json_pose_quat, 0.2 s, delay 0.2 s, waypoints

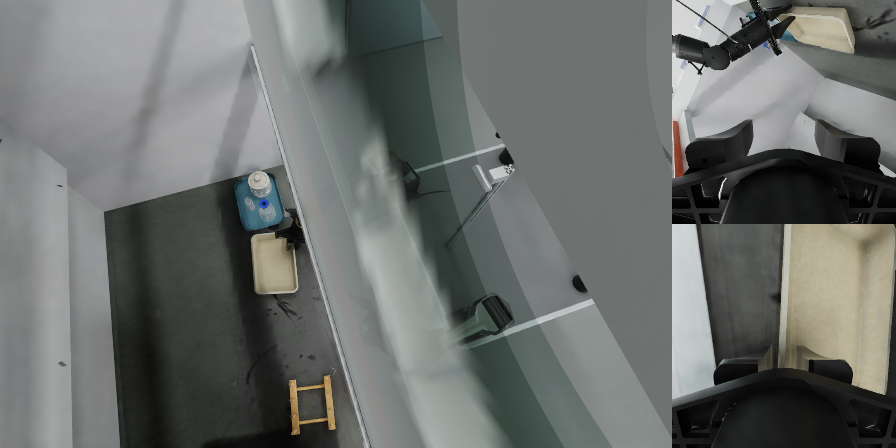R 519 -163 26, 46 18 -87, 89 -13 44, 23. L 428 148 248, 48 -86 -20, 72 51 -47, 66. Camera 522 328 1325, -13 -37 -92, -94 33 0
{"right": {"position": [0.519, -0.163, 0.026], "rotation": [0.089, 0.714, 0.653, 0.238], "gripper": 0.023}, "left": {"position": [0.428, 0.148, 0.248], "rotation": [0.449, 0.213, 0.744, -0.447], "gripper": 0.066}}

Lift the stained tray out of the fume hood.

{"right": {"position": [0.518, -0.160, 0.029], "rotation": [0.088, 0.711, 0.656, 0.239], "gripper": 0.000}, "left": {"rotation": [0.453, 0.214, 0.741, -0.447]}}
